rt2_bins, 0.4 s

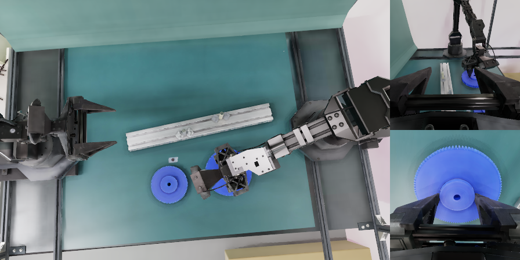R -115 -132 50, 0 -1 -100, 95 32 0, 60. L -2 172 306, 1 -100 -2, -100 -1 -1, 73. Camera -172 -28 989, 21 -1 -98, -7 -100 -1

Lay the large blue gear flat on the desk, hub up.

0 128 128 118 128 128 128 189 128 128 128 128 128 128 2
